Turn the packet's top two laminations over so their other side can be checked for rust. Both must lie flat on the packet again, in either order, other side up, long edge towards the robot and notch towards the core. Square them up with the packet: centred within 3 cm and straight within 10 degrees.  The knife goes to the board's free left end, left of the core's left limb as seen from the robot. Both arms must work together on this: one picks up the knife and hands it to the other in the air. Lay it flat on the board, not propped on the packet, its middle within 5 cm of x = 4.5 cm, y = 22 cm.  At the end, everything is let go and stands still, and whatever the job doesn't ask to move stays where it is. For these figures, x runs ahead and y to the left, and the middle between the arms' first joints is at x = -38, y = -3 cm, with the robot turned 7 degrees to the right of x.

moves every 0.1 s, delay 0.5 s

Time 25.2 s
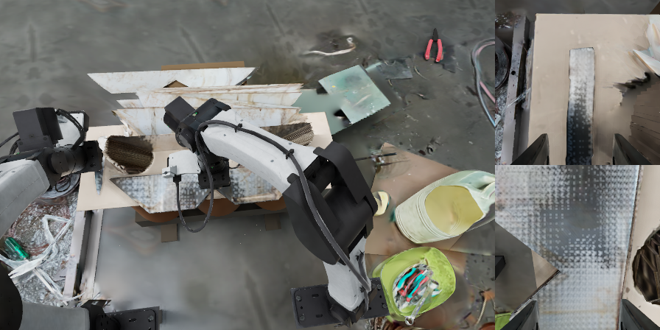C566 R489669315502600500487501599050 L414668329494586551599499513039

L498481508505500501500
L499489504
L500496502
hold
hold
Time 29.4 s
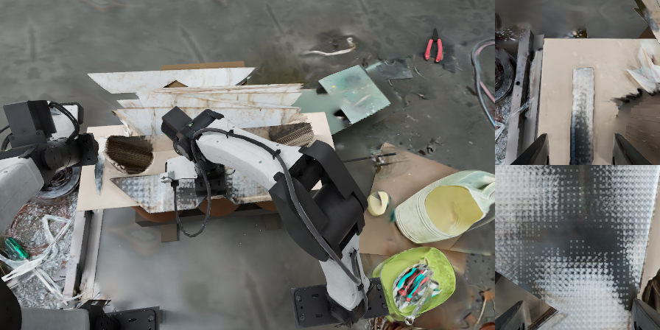C566 R487676314501600500488500599071 L413663331493583555599500513039

R497496503
R498497503
R499498504
R500498504500500500494
R501498505500500500494
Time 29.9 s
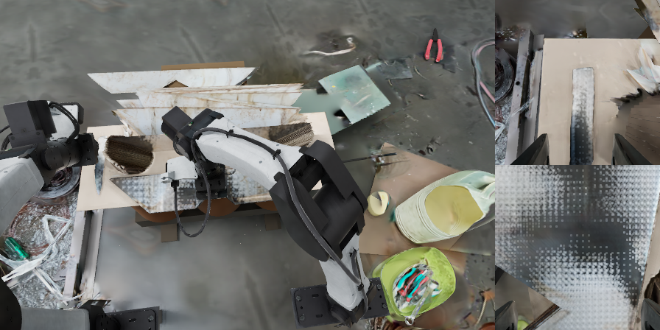C566 R487675314502600500488500599076 L413663331493583555599500513039

R499498505500500501489
R501501502500500500492
R501502502
R501502502
R501502502
R501502502
R501502502
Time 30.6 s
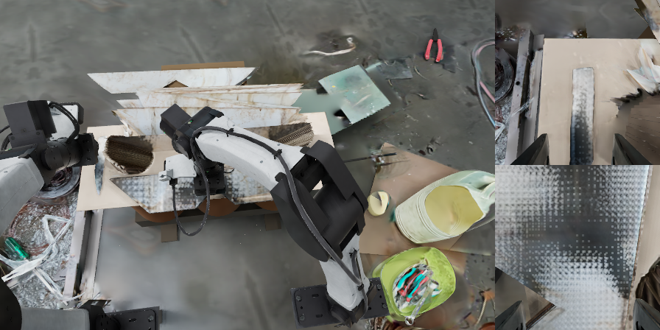C566 R486674315501600501488499599065 L413663331493583555599500513039

R501502502
R501502501
R502502501
R501502501
R501502500
R500502500
R500502499
R500502499
hold
R501502499
R501502499
R501502499
R501502499
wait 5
R501505499
R501507499
R501510499
R501510499
R502509498
R503506497
R503505497
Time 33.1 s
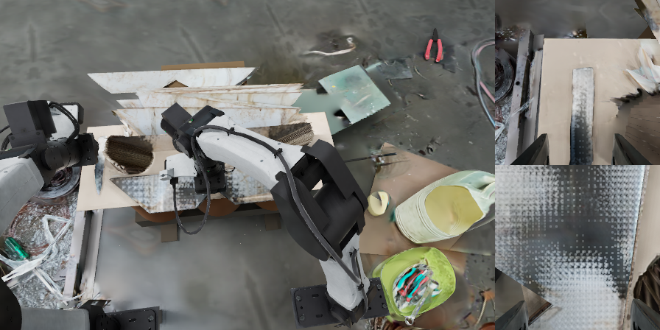C566 R487674315501600501488499599063 L413663331493583555599500513039

R503505497
R503504497
R502502498
hold
hold
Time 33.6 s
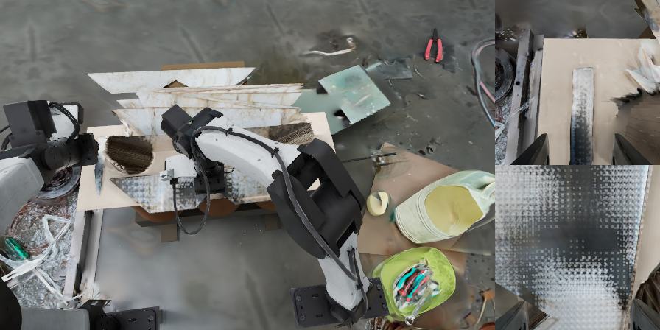C566 R486676316501600501488499599063 L413663331493583555599500513039

R500499499
R500498499
R500498499
R500498499
R500498499
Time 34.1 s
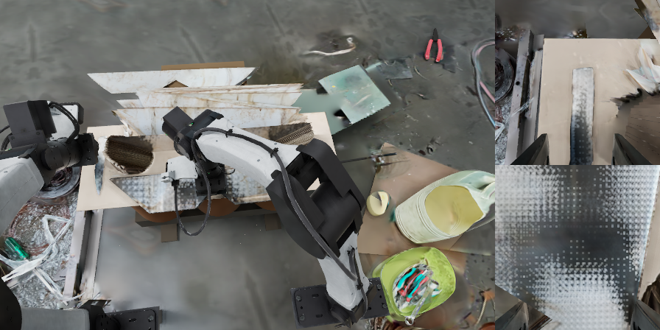C566 R487677315502600500488500599063 L413663331493583555599500513039

R500498499
R500498499
R500498500
R500498500
R499498500
R499498500
R499498500
R499498501
R499498501
R499498501
R499498501
R499498501
R499498501
R499498501
R499498501
hold
R499498500
R499498501
R499498501
hold
hold
hold
R499498501
R499497500
R499497500
R499497501
R499497501
R499497501
R499498501
R499498501
R499498501
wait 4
R502501500
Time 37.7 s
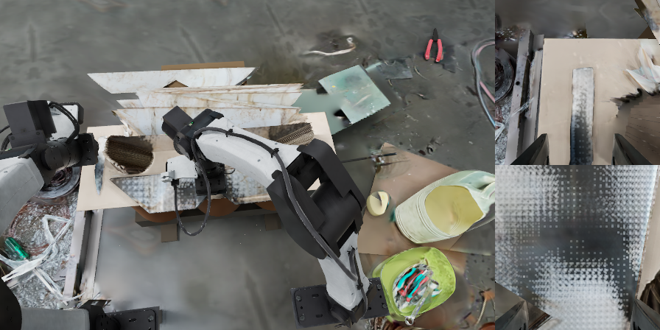C566 R487677315501600500488500599063 L413663331493583555599500513039

R503503500
R503503500
R504504499
R505504498
R505504499
R505504499
R505505498
R504505498
R503504498
R501502499
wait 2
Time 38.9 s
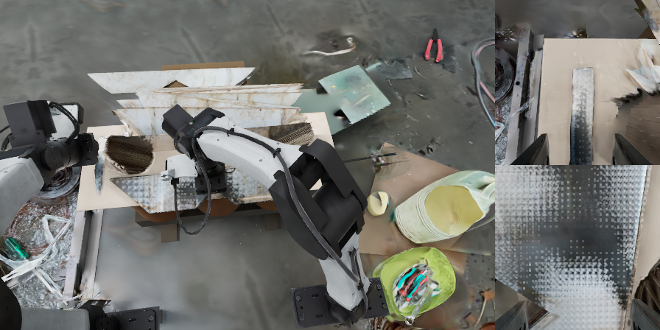C566 R487676316501600501488499599063 L413663331493583555599500513039

hold
R500502500499500500495
R500502501499500500495
R500502500
R500502500
R500502499
R500502499
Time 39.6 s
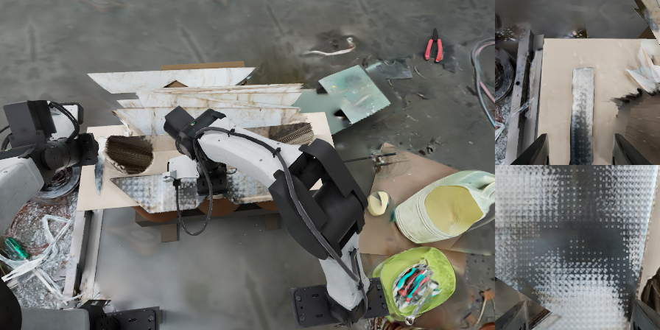C566 R488677315501600500488500599062 L413663331493583555599500513039

R499502499
R499502499
R499502500
R498502500
R498502501
R498502501
R498502501
R498502501
R500502501
R501503500
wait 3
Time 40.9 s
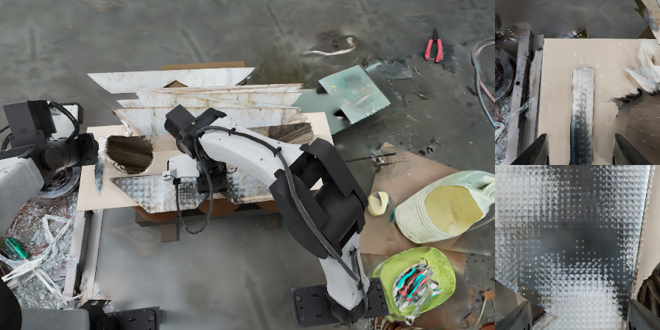C566 R487677316500600500488500599059 L413663331493583555599500513039

hold
hold
R500499500
R500498500
R500498501
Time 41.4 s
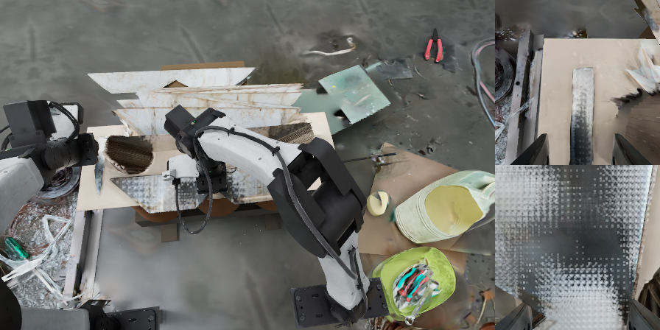C566 R487677316501600500488500599059 L413663331493583555599500513039

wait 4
R501500500501500500494
R501500500501500500494
R501500499500500499488
R501500499500500499494
R500500499500500500488
R500500499500500500494
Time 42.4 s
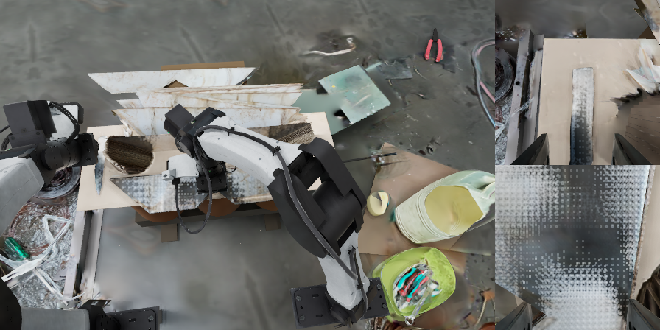C566 R487677316501600500488500599058 L413663331493583555599500513039

R500500499500500500494
R500500499500500500494
R500500499500500500504
hold
hold
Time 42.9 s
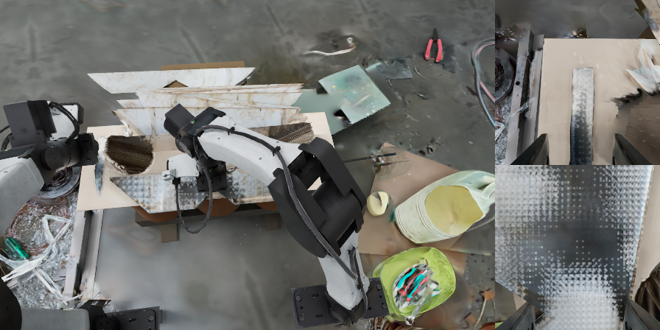C566 R487677316501600500487500599055 L413663331493583555599500513039

R499492501502500501500
R498485502503500503500
R497481502504501504500
R497476502505501505500
R496472499506501506500
R497468496506500506500
R498467496512500504500 L504487493497507502500
R497468496517500502500 L508475486495514503500
R497474498515500502500 L505472493499514504500
R499475501517501502500 L510466500502517505500
R501476503520501501500 L519470495497521505500
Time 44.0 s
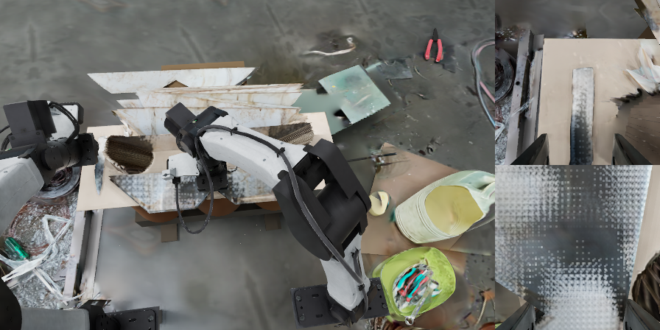C566 R487674316499600502488498599055 L413663331493583555599500513039

R503474504523502501500 L529472493495524505500
R501471503525501502500 L535469497497526505500
R502472505526501503500 L540471497497527505494
R505473506526501502500 L541473497497527504494
R507474506526501502500 L541475497497527504493
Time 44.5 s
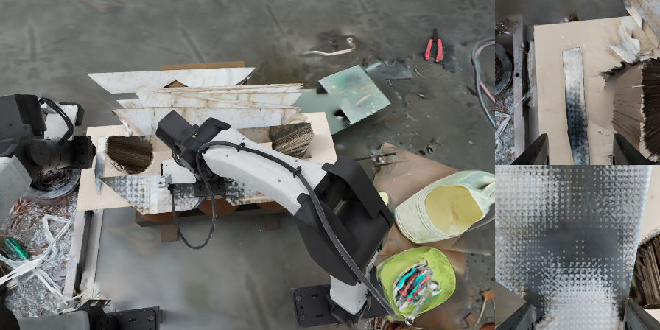C566 R486668314497599517486483598055 L416656325498588548600501501039

R507475506526501502500 L541476496497527504500
R507475505527501503500 L541479496497527503495
R507474505527501503500 L541483496497527503500
R509474504527501502500 L541487496496527502495
R510474504527501501500 L541491495495527502500
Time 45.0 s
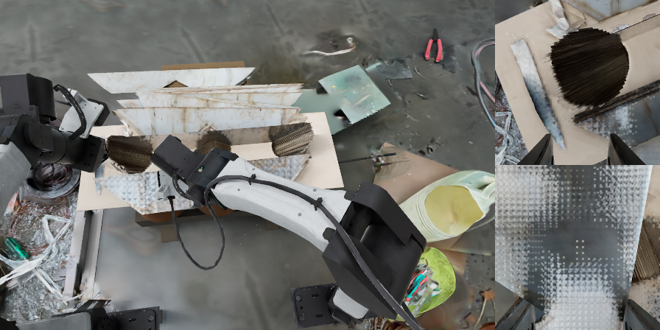C566 R485663313493590544484456588055 L429646320508593536595503470033

R510474503527501501500 L541493495495527502500
R511474503527501500500 L541493495496527502500
R512473502527502500500 L541493495496527501500
R513473500527503500500 L541494495496527501500
R513472498527504500500 L541496494496527501500
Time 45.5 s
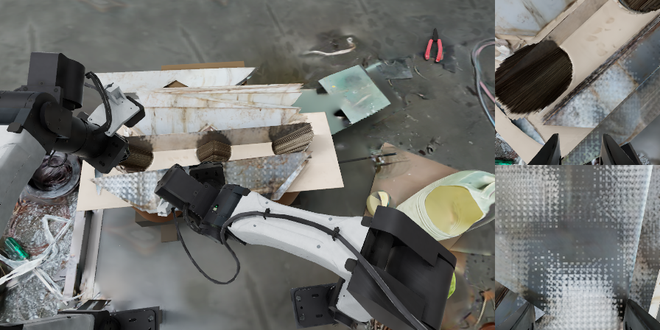C566 R485659314487572568487431571055 L445637316515595526581503441025

R514472497526505499500 L540497494496527501500
R515477499519506497500 L528500497497520500500
R515479498516506496500 L525502498497518500500
R513480497515506498500 L523502496496517500500
R511481496514505499500 L525502495496517500500
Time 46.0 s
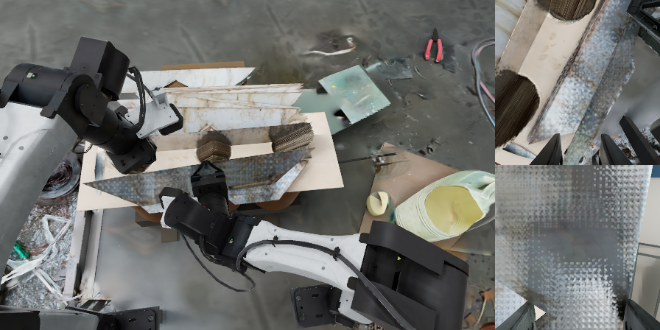C566 R485655313481546587491411545055 L461632312520597514557501418024

R511488497510505496500 L520504497497514500500
R511492497508505495500 L518504498497512500500
R509491496508504497500 L516505498496511500500
R507490496508504498500 L516505498496511500500
R507492497507504497500 L516506498496511500500
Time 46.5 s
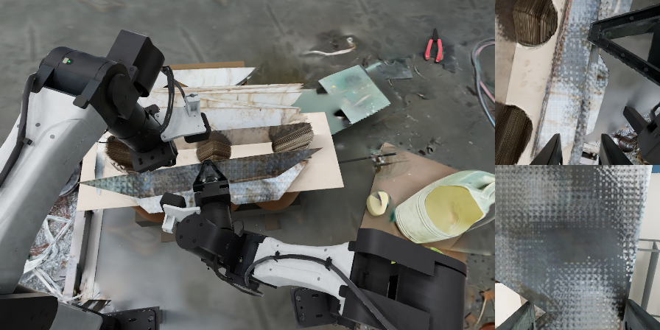C566 R486647312481524595497403523055 L471629310521598506536498407024

R508493497506504497500 L515505498496510500500
R508493496505503497500 L515505498496510500500
R507493496505503498500 L514505499497509500500
R505495497504503498500 L512506500497507500500
R505498498502503498500 L509506500497505500500
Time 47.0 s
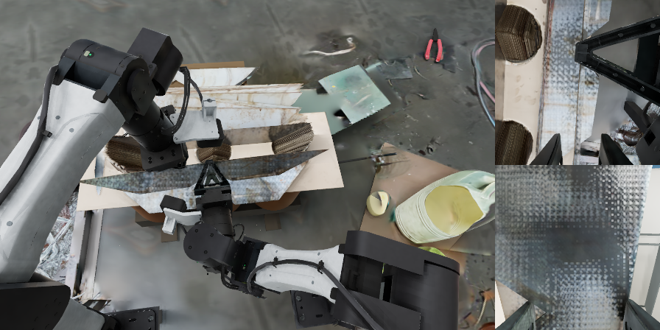C566 R488643311483513598498401513055 L476628309521598501524496403024

R505499499501502498500 L507507500497504500500
R504498499 L507507500498504500500
R504498499 L506507500498504500500
R503498499 L506507499497503500500
R502497499 L505506499498503500500
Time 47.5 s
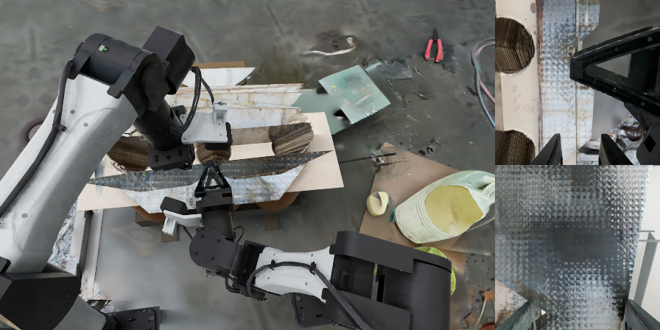C566 R488641310485508599498400508055 L479628308521598498517494402024

R501497500 L504503500
R501498500
R500498500
hold
R500498500
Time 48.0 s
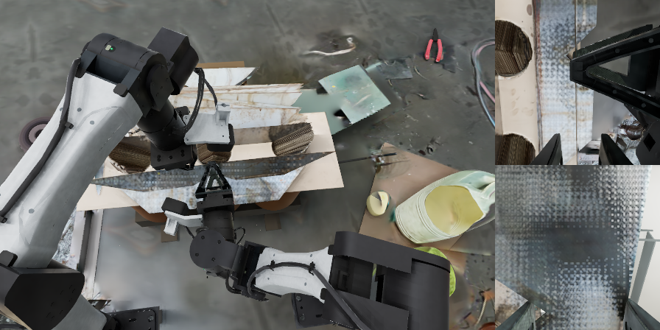C566 R489641310486508599496400507055 L480629308520598496515493401024

R500498500
hold
hold
R500498500
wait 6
L501507499
